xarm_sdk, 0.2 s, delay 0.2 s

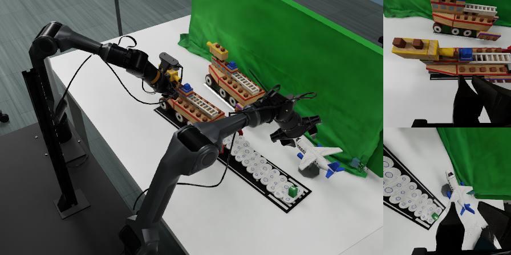R 554 -288 168, 57 -3 -82, 72 -47 52, 54. L 362 130 147, 57 8 -82, 13 -99 0, 24. Camera -192 -832 994, 41 62 -67, 84 -55 0
right.set_servo_cartesian([554.1, -288.0, 168.2, 147.7, -14.0, 65.7])
right.set_gripper_position(457)
left.set_servo_cartesian([361.8, 130.3, 146.7, 179.8, -35.1, 7.8])
left.set_gripper_position(205)

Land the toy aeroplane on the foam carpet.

right.set_servo_cartesian([592.0, -253.5, 107.6, 138.7, -0.7, 85.2])
right.set_gripper_position(462)
left.set_servo_cartesian([361.3, 130.0, 147.7, 179.8, -35.1, 7.8])
left.set_gripper_position(208)
